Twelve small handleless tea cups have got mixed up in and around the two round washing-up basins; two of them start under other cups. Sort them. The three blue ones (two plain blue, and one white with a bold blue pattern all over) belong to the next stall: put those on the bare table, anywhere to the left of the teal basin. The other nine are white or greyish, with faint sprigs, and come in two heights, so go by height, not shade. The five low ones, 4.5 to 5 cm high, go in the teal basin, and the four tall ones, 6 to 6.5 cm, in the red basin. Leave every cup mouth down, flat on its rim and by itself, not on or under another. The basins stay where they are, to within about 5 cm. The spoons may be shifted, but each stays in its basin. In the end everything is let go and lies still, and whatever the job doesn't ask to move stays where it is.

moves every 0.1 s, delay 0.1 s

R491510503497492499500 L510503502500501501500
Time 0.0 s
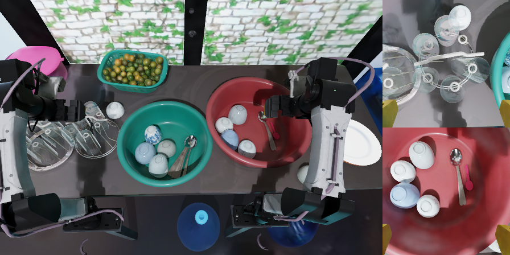C559 R578648356499590544600501500094 L400648351502588548600498500094

R481519505495484499500 L519505503500501503500
R472528504492471498500 L536511509501498503490
R468530503491462498500 L545514513503493503490
R464529503492452500500 L554524517502484501491
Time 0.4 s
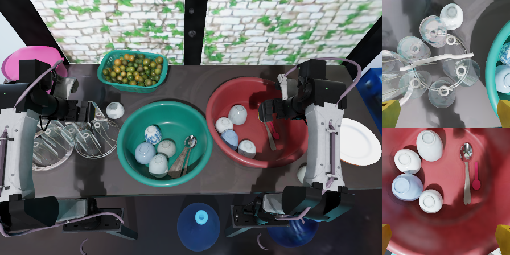C559 R572656357492593535598500520094 L412652354503588547600500494085

R462528502493445502500 L556533521500475500500
R461528502496440506500 L555538522501469499500
R460527502500437509500 L553543523503465498500
R458529503505436513500 L549544520505466498500
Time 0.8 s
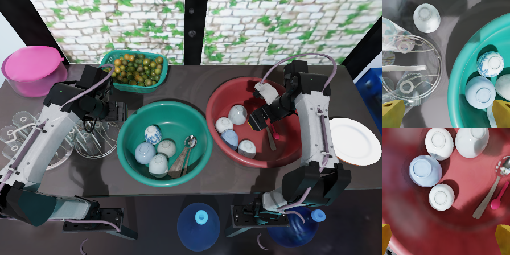C559 R561666358475595518574507567094 L435665360495589545600501510081

R456530504508436516500 L546544519507468498500
R454532505514442516500 L543544518507477499500
R451532506519448516500 L541544517507485500500
R459537502514465512500 L530541513506491501500
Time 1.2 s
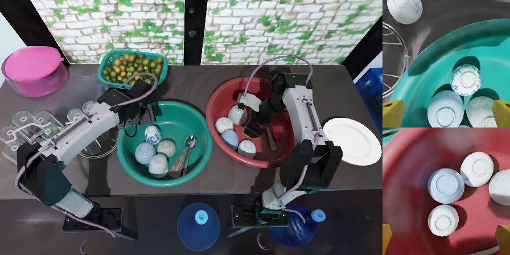C559 R548678361457590507523504597094 L453680366487587548596498529081

R469544500506480508500 L521541509505496502500
R485542498499490504500 L507537505502497502500
R495536498496495502500 L499535502498498503500
R498520499498497502500 L497522501498498503500
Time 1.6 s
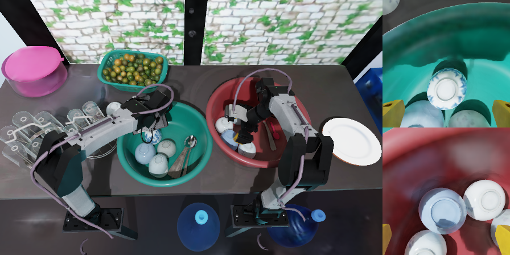C559 R543692361453588503507500600094 L459693368486586549595498531081

R497509499499498502500 L498511501
R497503500500498502500 L498504501
R497502501 L498502502
R497502501 L498502502
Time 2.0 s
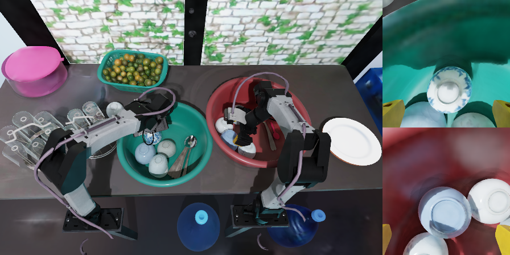C559 R543693361453588502506501600094 L458695367485586548595499532081

R497502501 L498502502
R497502500 L498502501
R498501500 L498502501
L498502500
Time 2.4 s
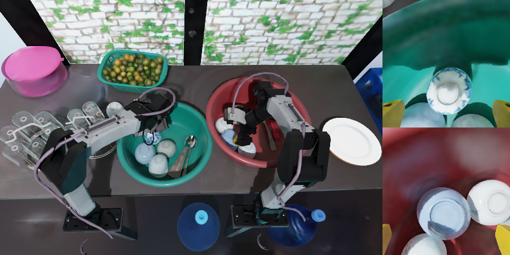C559 R542694361452588502505501600094 L458696368484586548595499533081

L499501500
hold
hold
hold
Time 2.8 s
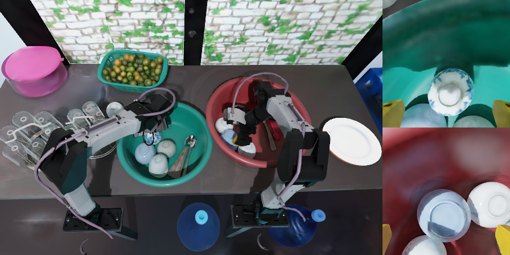C559 R542694361451587502505501600094 L458696368483586548594500533081

R502510499 L503511498499503500500
R503520498 L506522495498506501500
R504532497 L507534492497507501500
R505537497 L509540490496508501500
R505534497 L508536491496507501500
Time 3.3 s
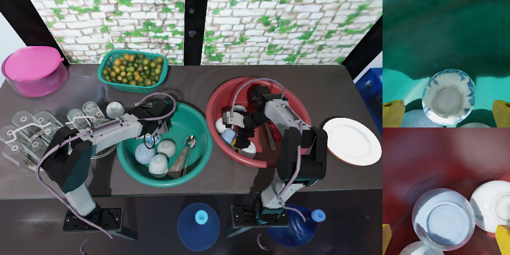C559 R542703361451587502504500600094 L459705368485585550595499531081

R504527497 L506530492496506501500
R501517500 L503518498499502500500
R499511501 L500511502501500499500
R499506501 L500505502
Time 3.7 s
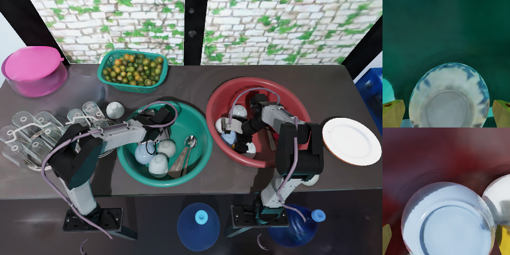C559 R542711361451587502504500600094 L459713367485586549596499530081

R500502500 L500502500
hold
hold
hold
R500500501500501500461 L500500499499501500460
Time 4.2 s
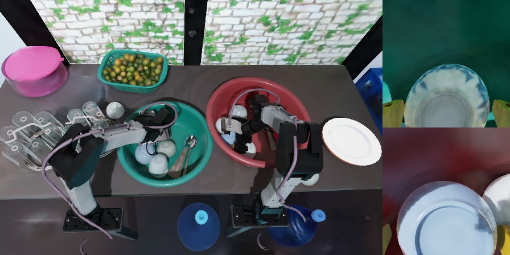C559 R542712361451587502504500600094 L459713367485586550596499530081

R500500501500501500461 L500500499499501500460
R501500500499501500474 L500500499499501500474
R501500500499501500474 L501500499500501500474
R500500500499501500474 L501500499500501500474
hold
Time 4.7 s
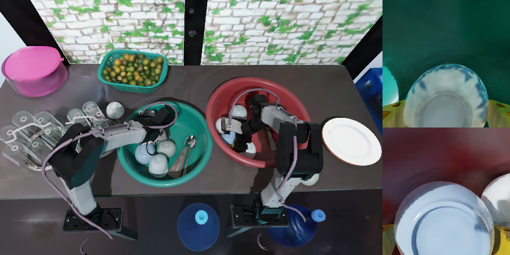C559 R542712361451587502504500600082 L459713367485586550596499530067

hold
R500484504502500500490 L502482503502500498490
R500467508505500500490 L505463506504500497490
R500448508506500500490 L505441506504500496490
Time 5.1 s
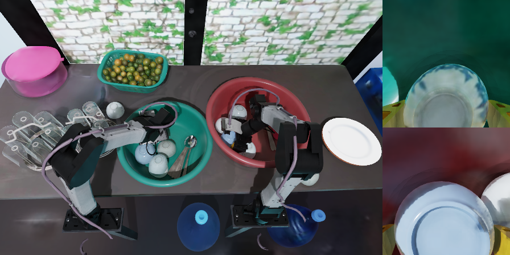C559 R542710360452588500505503600082 L458713366484586548596502530067

R499433509508500501490 L506422508506500495490
R499417511510500501490 L506403514509500492490
R499409510510500501490 L501396515510499491490
R492415510509500500490 L484401521510499491490
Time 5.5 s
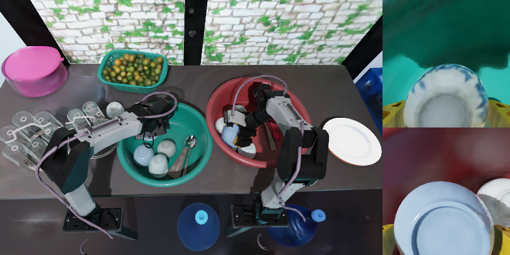C559 R542690359452588498505505600082 L457692366483588545595503530067

R485424511507500498490 L469408527510499492490
R464435513506510495490 L453429536507502494490
R448444517506521493490 L446446541504507496490
R438461515501539492490 L440458541502514499490
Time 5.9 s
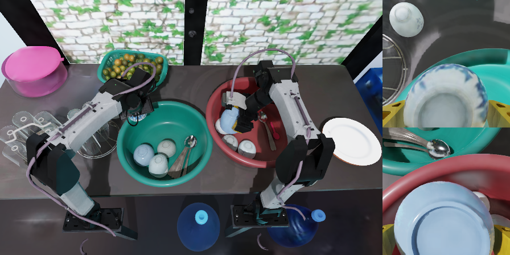C559 R532668363455589505508499600082 L442672377486587548594496534067

R438473515498555493490 L439465542502520501490
R443487515496566495490 L439476543501525503490
R449494517497573498490 L439483544501529504490
R452500519501576502490 L440490544502531504490
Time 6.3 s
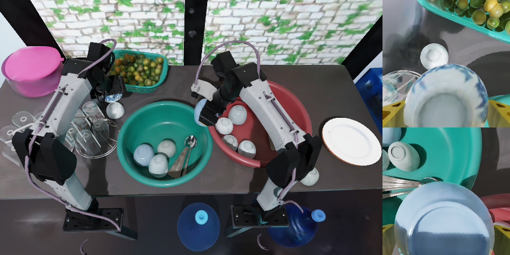C559 R509665366468593520553500585082 L417665392491587548598497522067

R451503522506577505490 L441494545503532505490
R448511522510572508490 L443501544504531504490
R445518525514568510490 L444506545506529504490
R452530522513550507490 L446516544508522502490
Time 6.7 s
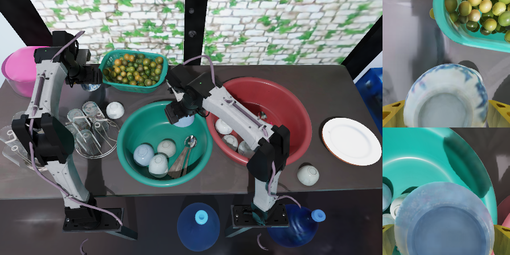C559 R488674369486592536593500536082 L393670408499587549600502499067

R458538520513534505490 L448522544509516501490
R473533517512520504490 L458541537506509498490
R482527514511511503490 L466557530503505496490
R497527511507506499490 L483555518503503496490
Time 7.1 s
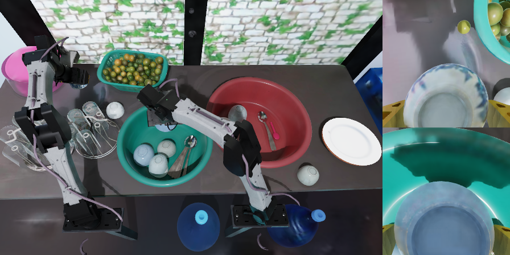C559 R475690373491589545599504512082 L375687420503586551600502492067

R504531510503504496490 L496549511504503497490
R507521508503503495490 L505550503501503497490
R505508507504502497490 L508551500499503496490
R503495507505502499490 L509534504501502497490
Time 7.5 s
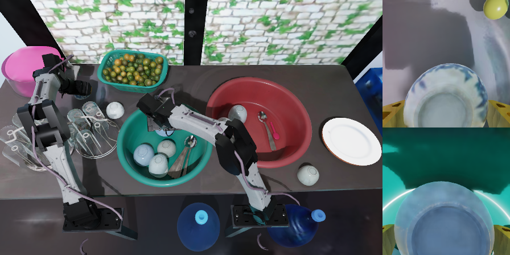C559 R476700373495590543599501510082 L372708421504586550600501491067

R502491508506502499490 L511523506501501498490
R503491507505502499490 L510508506
R503491508505501499490 L509499507503501499490
R502491507505501499490 L508499505
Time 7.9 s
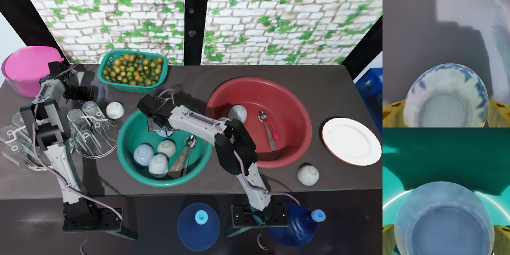C559 R476700373496589545600500510082 L372714422504586551600501491067

R501492505504501500490 L508499504
R500492504503500500490 L508499503
R500493503 L508499503
R499494501 L508499502
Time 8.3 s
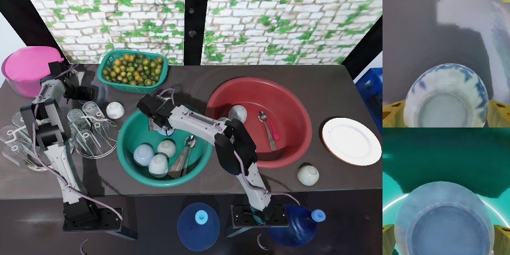C559 R477700375497588547600498509082 L373714422504586551600501491067

R498494500 L507499502
R498495500 L505499501
R498495501 L503499500
R499495501 L502499500
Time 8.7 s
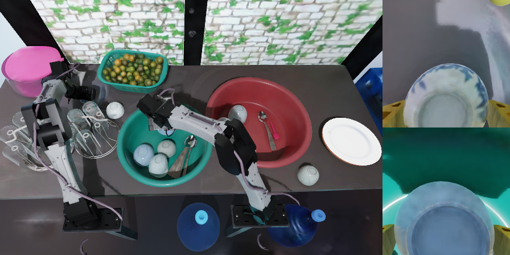C559 R477700375497588547600498509082 L374714423505585552600500491067

R498495501
R498495500
R498495500
R499496500
R499496500
R499496500
R499496500
R500497500
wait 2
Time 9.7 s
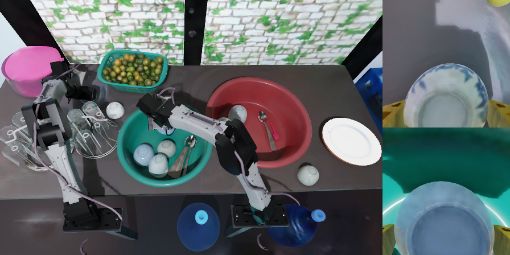C559 R476698375496588548600499509082 L374714423505585552600500490067

hold
hold
hold
R497514496 L500503499499500500514
R495527492 L499506498
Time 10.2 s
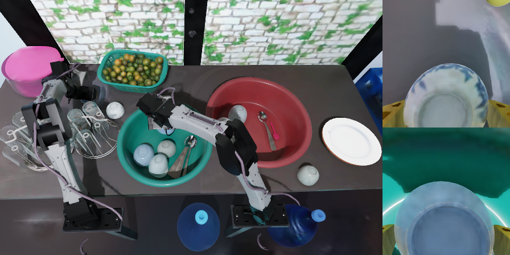C559 R476698375495587549600500509082 L374714423505585552600500490069

R499539491 L499506498499500500514
R505550488497501495490 L497503500
R506546489497502495490 L496500502
R507544491496502495490 L496500502
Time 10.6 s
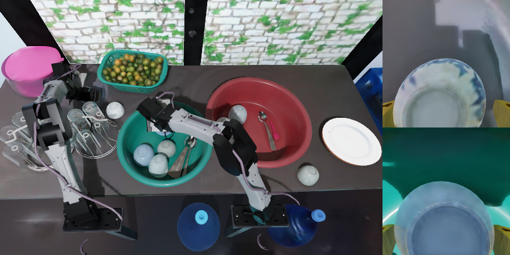C559 R473703375492586551599504510082 L375716421506586550599499490082

R508540492496502494504 L495475505504500502500
R509536492496502493500 L494450508506500503500
R509535492496502493514 L495427508507500503500
R509535492496502493512 L494405512510500504500
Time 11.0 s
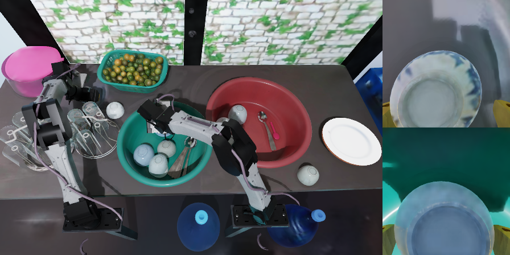C559 R473705375492585551599504510086 L376712420507588547599497490082

R509535492496502493508 L508397505511499505508
R509535491495502493500 L522395499511499505508
R504506494497501497500 L543412485507497504507
R498470499501501502500 L554430477504494502500
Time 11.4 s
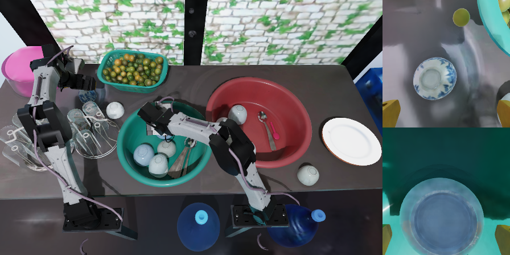C559 R475711374496587549600500509093 L383686418507586550599499488091

R504439504502500504500 L561446470503489500500
R507417510503499507500 L561458468503484498500
R527413504500491504500 L561468468503480497500
R543418496498483501500 L562472467504477496500
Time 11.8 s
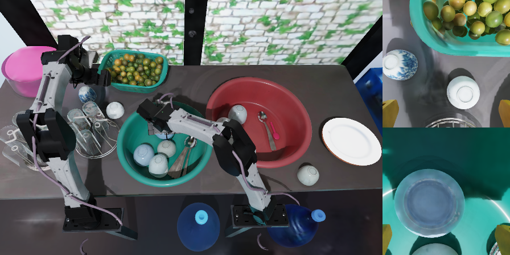C559 R479697372499589546599496510093 L409673407506586550600497493093

R559431491495468497500 L562479467504476496500
R566444485493456493500 L561483467504475495500
R568461481492443491500 L560490466504475496500
R564471479493434492500 L558496465503476497500
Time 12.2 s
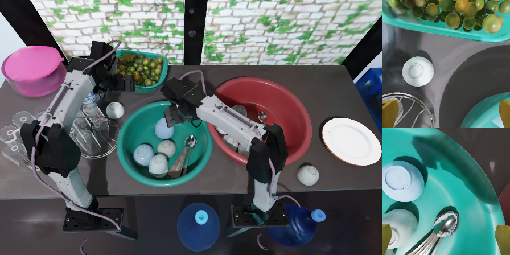C559 R502677369491592538592492539093 L435670393503587550599492507093

R561481476495428495500 L558509468502479500500
R557485475497424498500 L558521471501482503500
R558491474500423503500 L557523474503488504500
R559494474503422508500 L556523478505494505500
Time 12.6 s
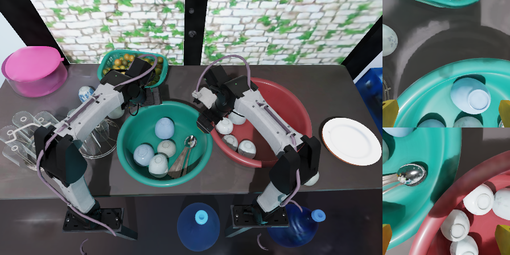C559 R525674363481596519552493585093 L460675379499587549598492515093

R564505474503429512500 L543531485505498506500
R567512475503435516500 L532538491505499507500
R567524479504455516500 L510542499502498507500
R563533485505472515500 L496543505499497507500
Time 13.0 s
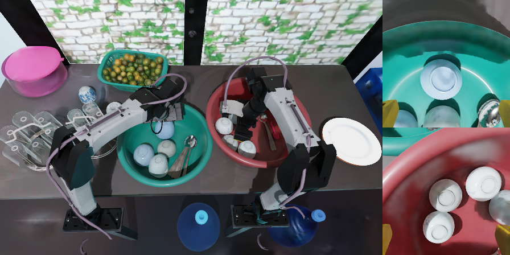C559 R548680356469595501507501600093 L476686372500586552599494511093

R546543488504485510500 L489529507499496506500
R527547493504492506500 L490515508500496505500
R507541494501495506500 L492504508502497503500
R496532495498497506500 L493502509503497503500
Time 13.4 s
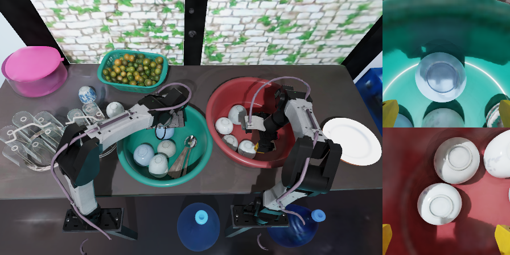C559 R562697353465594500498500600093 L475692372497587549599497511093

R492516497499497506500 L493502508503497503500
R493505498499498506500 L492502508502497503500
R494499499501499506500 L493503506502497503500
R494498500501499506500 L495503505501498502500
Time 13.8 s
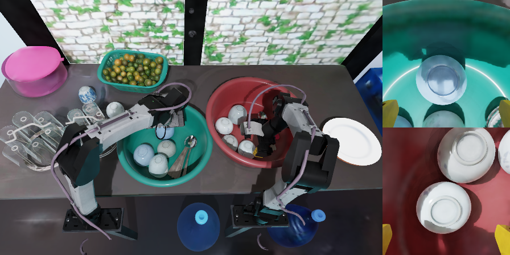C559 R562701352465594497498502600093 L474692373495586551599499512093

R494497499501499506500 L497501503
R494497499501499505500 L498501502
R495498500501499504500
R497498500501499503500
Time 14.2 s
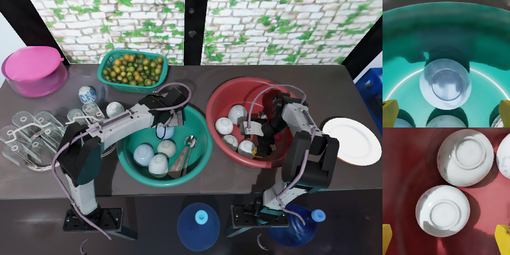C559 R561701352462592498496501600093 L473693374494586551599500513093

R498499499
hold
hold
hold
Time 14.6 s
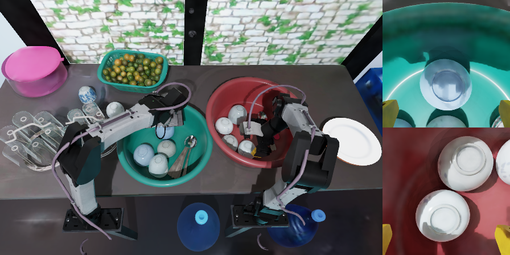C559 R560701352460592498495500600093 L473693374494586551599500513093

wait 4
R502511499499501506500 L496511502499499500500
R504523497499501512500 L491522504498498501500
R502534497499500512500 L489537503497498502500
R497537497499498509500 L490545501497499502500
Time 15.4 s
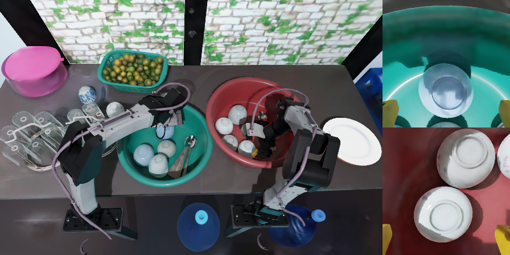C559 R562707351454589499499500600093 L472698376493585552599499515093

R495529498499497505500 L494541498497500502500
R495522499499498501500 L495533496497501502500
R497513500 L501521496499501500500
R497507499 L505513496500502499500
